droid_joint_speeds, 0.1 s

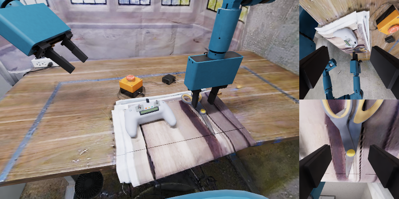R joints 62 96 90 85 5 66 -3, 382 -250 85, -1 -1 -100, 7 -100 1, 53. L joints -46 73 45 -59 -2 -89 83, 462 122 219, -23 -63 -74, 94 -34 0, 60. Torso joints 0. Base. Head -10 39. Camera 58 -10 386, 76 -15 -63, -19 -98 0

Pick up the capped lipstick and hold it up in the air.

[-0.01, -0.06, 0.07, -0.13, -0.08, 0.13, 0.05, 0.25, 0.00, 0.00, 0.00, 0.00, 0.00, 0.00, 0.00, 0.16, 0.000, 0.000, 0.000, 0.00, 0.00, 0.00]
